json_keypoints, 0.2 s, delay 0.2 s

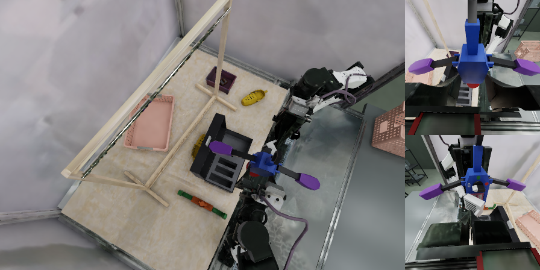R 76 -36 409, -2 100 -5, 100 2 -2, 0. L 92 65 415, 11 -99 -8, -99 -11 0, 62. Camera 206 209 1007, 14 -27 -95, -89 -46 0
{"right": {"points": [78.5, -155.8, 414.7, 65.6, -36.2, 409.2, 85.6, -35.7, 408.8]}, "left": {"points": [79.6, 184.3, 424.3, 51.7, 61.0, 415.0, 133.2, 69.8, 414.7]}}

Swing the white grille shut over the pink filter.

{"right": {"points": [109.0, -131.4, 415.9, 91.2, -12.3, 412.9, 111.2, -11.0, 412.8]}, "left": {"points": [77.0, 184.2, 426.1, 65.1, 63.3, 416.8, 106.5, 66.4, 416.6]}}
